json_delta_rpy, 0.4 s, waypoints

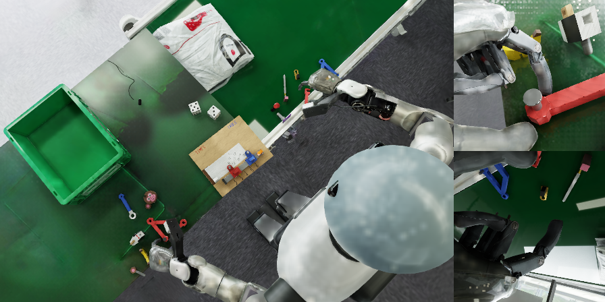R 349 -343 129, 18 17 -97, 98 -1 18, 55, tips 96 90 104, 39 160 136, 15 103 70, -4 109 76, -20 105 68. L 320 440 16, 25 -16 -95, -64 -77 -4, 30, tips 94 -105 96, 41 -145 134, 15 -101 70, -3 -112 70, -17 -107 70. Camera 246 168 1236, 14 -12 -98, -68 -73 -1

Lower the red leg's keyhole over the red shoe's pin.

{"right": {"position": {"x": -0.2, "y": 0.1, "z": -0.2}, "grip": 0.65, "thumb": {"thumb_x": -0.2, "thumb_y": 0.6, "thumb_z": 0.1}, "index": {"index_x": 0.0, "index_y": -0.2, "index_z": 0.0}}, "left": {"position": {"x": -4.1, "y": -1.4, "z": 35.6}, "rotation": {"roll": 0.5, "pitch": 1.0, "yaw": -2.2}, "grip": 0.40, "thumb": {"thumb_x": -0.1, "thumb_y": -0.2, "thumb_z": 0.0}, "index": {"index_x": 0.0, "index_y": 0.6, "index_z": -0.1}, "middle": {"middle_x": 0.0, "middle_y": 0.0, "middle_z": 0.1}}}
